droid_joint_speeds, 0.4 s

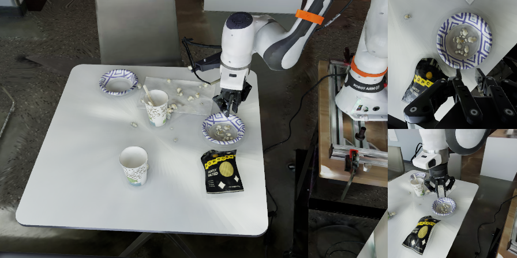R joints -7 7 38 -136 -9 140 -98, 433 260 152, 1 -2 -100, -71 -71 1, 30. Camera 351 1224 1105, 14 -66 -73, -98 -20 0

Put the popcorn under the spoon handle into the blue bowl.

[-0.02, 0.01, 0.02, 0.01, -0.01, -0.01, 0.00, 0.65]
